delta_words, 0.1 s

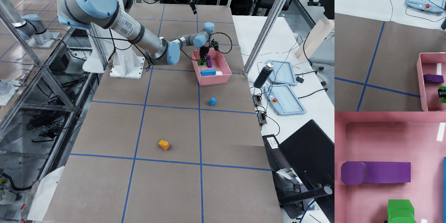R 286 961 1158, 0 100 0, 13 0 -99, 31. L 204 652 1373, 42 91 5, 12 0 -99, 87. Camera 1021, 0 83 56, 100 0 0

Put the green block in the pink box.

R down 17 close 31 L right 0 tipaway 0 close 1
